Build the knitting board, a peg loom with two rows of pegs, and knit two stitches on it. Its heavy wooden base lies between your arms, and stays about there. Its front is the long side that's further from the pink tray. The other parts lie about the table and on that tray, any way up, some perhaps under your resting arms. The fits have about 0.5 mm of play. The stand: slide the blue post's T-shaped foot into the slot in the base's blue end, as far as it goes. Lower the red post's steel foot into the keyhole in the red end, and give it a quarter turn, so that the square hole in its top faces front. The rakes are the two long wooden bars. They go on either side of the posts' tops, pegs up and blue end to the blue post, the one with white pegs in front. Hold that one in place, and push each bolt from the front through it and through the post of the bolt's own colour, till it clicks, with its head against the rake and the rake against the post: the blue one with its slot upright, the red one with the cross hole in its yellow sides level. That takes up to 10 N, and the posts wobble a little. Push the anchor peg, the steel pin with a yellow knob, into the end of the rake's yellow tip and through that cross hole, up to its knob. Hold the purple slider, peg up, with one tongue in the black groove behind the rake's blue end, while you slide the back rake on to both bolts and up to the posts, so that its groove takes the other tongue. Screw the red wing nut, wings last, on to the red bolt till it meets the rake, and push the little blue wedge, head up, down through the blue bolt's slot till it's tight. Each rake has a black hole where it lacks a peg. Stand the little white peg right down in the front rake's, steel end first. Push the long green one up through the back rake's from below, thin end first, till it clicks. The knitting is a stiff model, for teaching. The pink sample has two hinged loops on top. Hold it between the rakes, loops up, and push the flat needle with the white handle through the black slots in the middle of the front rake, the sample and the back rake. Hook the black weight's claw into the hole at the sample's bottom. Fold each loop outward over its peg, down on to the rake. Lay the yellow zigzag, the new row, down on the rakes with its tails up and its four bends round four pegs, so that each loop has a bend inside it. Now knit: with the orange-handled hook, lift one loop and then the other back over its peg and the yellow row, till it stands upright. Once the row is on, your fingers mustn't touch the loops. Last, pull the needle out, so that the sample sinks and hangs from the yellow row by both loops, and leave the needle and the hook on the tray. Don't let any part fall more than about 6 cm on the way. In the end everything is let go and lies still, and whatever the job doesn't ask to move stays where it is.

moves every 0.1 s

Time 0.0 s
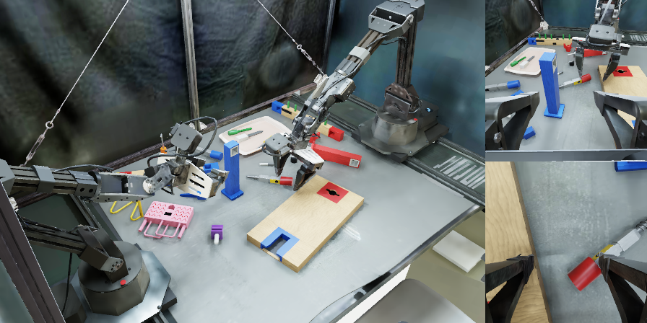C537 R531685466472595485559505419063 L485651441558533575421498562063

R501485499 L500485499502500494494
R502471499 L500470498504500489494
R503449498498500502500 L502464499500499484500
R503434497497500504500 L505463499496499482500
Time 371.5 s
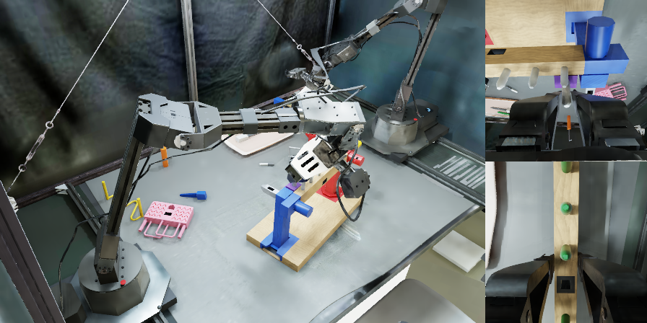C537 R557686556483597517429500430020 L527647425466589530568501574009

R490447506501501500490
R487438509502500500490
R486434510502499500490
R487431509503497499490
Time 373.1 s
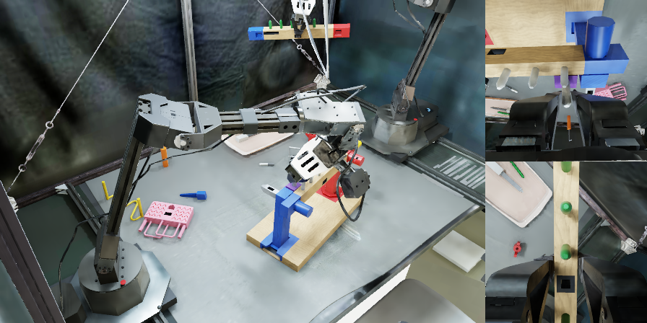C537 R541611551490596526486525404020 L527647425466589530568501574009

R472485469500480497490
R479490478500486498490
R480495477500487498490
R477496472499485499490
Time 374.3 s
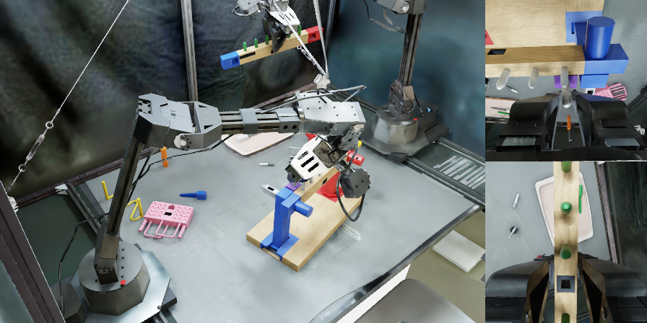C537 R521612520484598514539519410020 L527647425466589530568501574009

R488503477497493501490
R490503479498494501490
R490502480498494501490
R491502480498494501490
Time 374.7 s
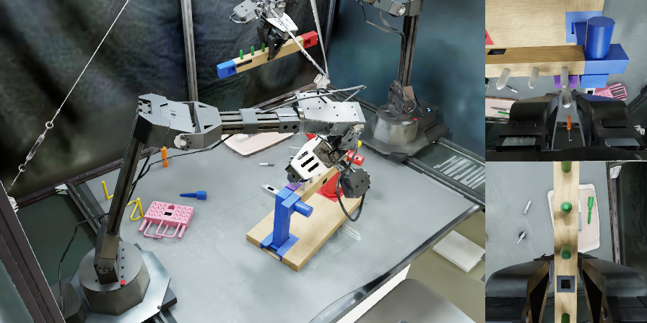C537 R518614514484598511546517413020 L527647425466589530568501574009

R493501484498496502490
R494500487498496502490
R494499489499497501490
R495500489499497501490
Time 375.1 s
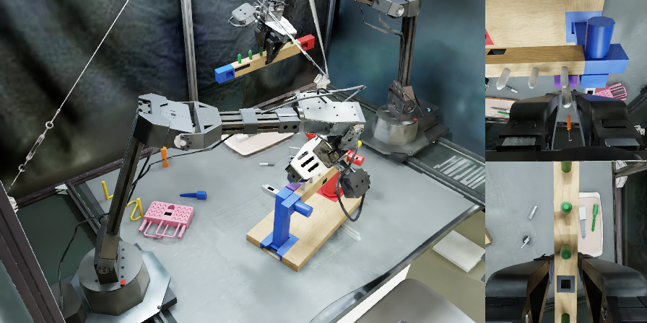C537 R517615510483598509549516414020 L527647425466589530568501574009

R495500489499497501490
R495500488498497501490
R496499491
R497498493
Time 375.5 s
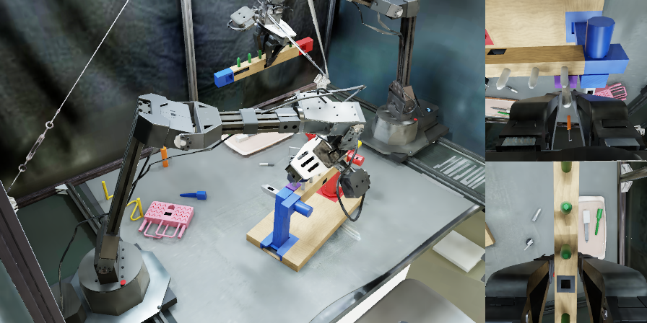C537 R516616508483598507551515415020 L527647425466589530568501574009

R497496496
R497496497
R497497497
R498496496
R498496497
R498496497
R498497497
R498496496
R498496496
R498496497
R498496496
R498497497
R498497496
R498497497
R494502483498496502490
R491508470497492502490
R490513459496489501490
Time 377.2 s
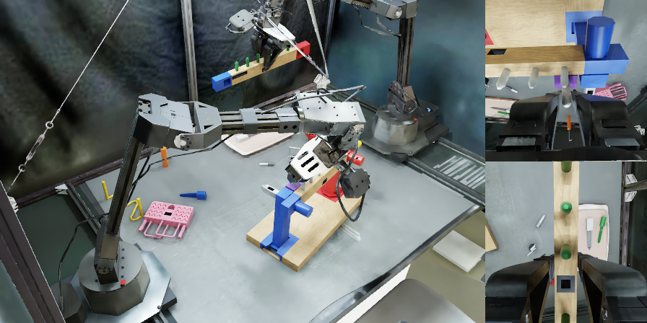C537 R514618503482598504555514418020 L527647425466589530568501574009

R493510468497492500490
R494510469496493501490
R493512467495493501490
R493516462495492501490
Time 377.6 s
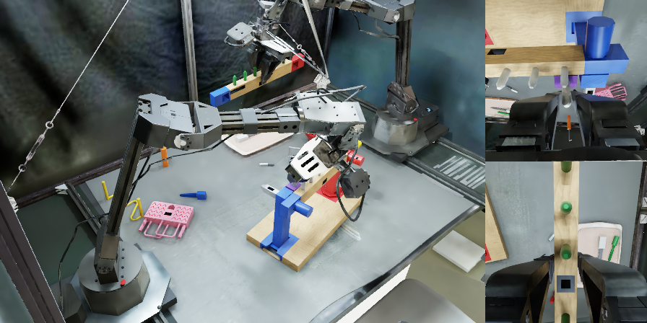C537 R512622492481598498562511423020 L527647425466589530568501574009

R496513470496493500490
R498515470496494500490
R499518468496495500490
R500522464495494500490
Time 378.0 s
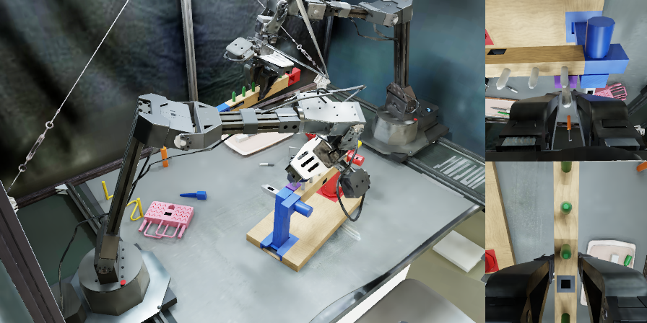C537 R510628482481598492568507427020 L527647425466589530568501574009

R502516470496495499490
R503517471496496499490
R504520471496497500490
R505525467496497500490
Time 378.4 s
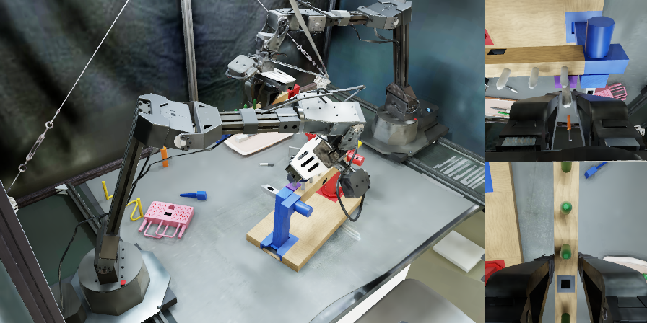C537 R511636473482598487572504430020 L527647425466589530568501574009

R505518473497497500490
R509519474497498500490
R511523475497499500490
R513525473497499500490
